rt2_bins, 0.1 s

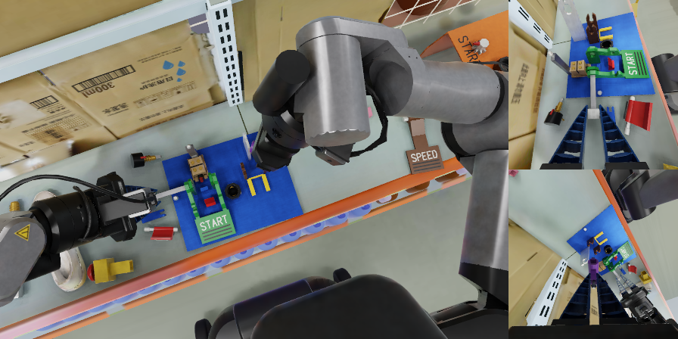R 361 -54 185, 9 21 -97, -80 60 6, 10. L 361 171 46, 12 -65 -76, -98 3 -17, 20. Camera 205 11 846, 18 -6 -98, -33 -94 0

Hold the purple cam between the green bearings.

0 129 143 120 126 127 147 255 128 128 128 128 128 128 255
